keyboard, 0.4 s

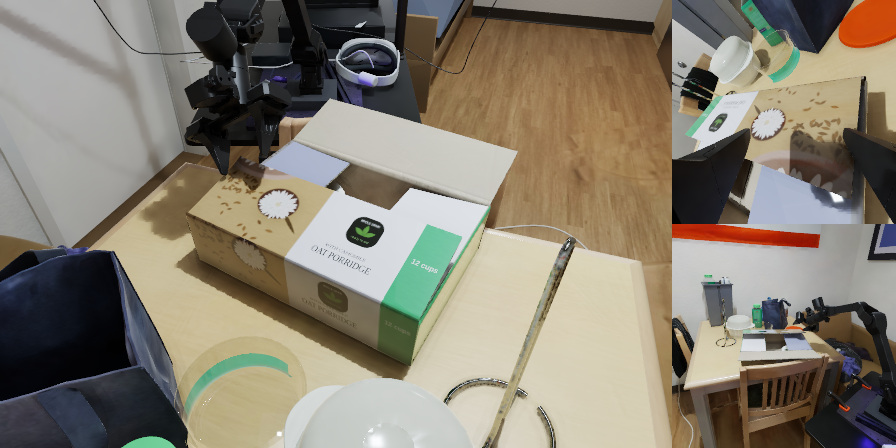R -148 400 633, 16 59 -79, -81 54 24, 86. Camera 562, 0 65 76, 100 1 0

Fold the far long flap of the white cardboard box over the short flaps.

> d8 r16 w10 i1 q2 j2
